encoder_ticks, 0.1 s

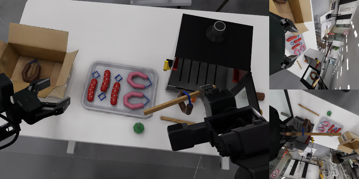R joints -33 -53 67 -140 61 51 62, 415 -114 289, 69 21 -70, 61 36 71, 10. L joints 79 104 15 -110 76 -40 2, 385 277 206, 73 -56 -40, -54 -82 18, 88. Camera 153 21 894, 37 6 -93, 17 -99 0
1676,1440,2806,450,2745,2625,2754,10,2946,3229,2219,796,2911,1592,2073,88

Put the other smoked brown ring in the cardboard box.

1676,1440,2806,450,2745,2625,2754,0,3055,3286,2255,823,2869,1484,2103,88
